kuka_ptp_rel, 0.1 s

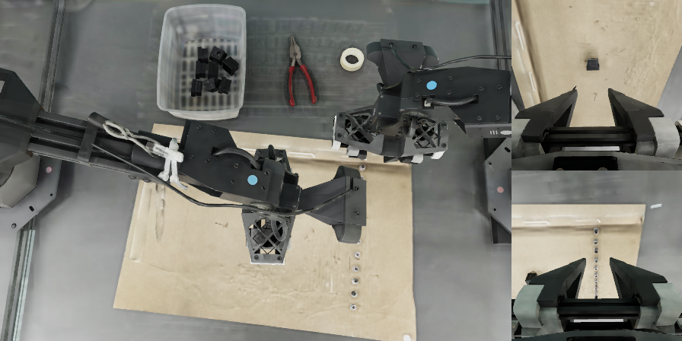R joints -8 -4 33 2 61 86, 31 -168 107, -2 1 -100, -7 -100 -1, 27. L joints -9 27 -13 0 76 -9, -74 -6 116, -1 -1 -100, -100 0 1, 39. Camera -168 -18 788, 24 5 -97, 4 -100 -4

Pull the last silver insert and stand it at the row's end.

END
